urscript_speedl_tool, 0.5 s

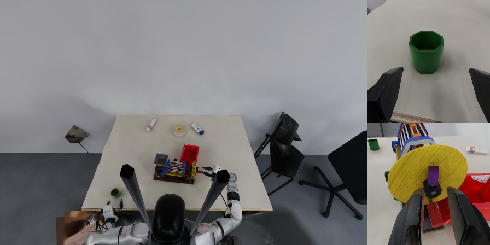R 127 890 381, -92 16 37, 36 -9 93, 21. L -411 1013 234, -16 32 93, 99 0 16, 70. Camera 1061, 1 76 65, 100 -1 0

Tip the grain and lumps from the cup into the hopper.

speedl(in_tool([0.000, 0.000, 0.000, 0.00, 0.00, 0.00]), a=5) # right
rq_move(192) # right
speedl(in_tool([0.002, -0.015, 0.018, 0.10, 0.02, -0.03]), a=5) # left
rq_move(39) # left
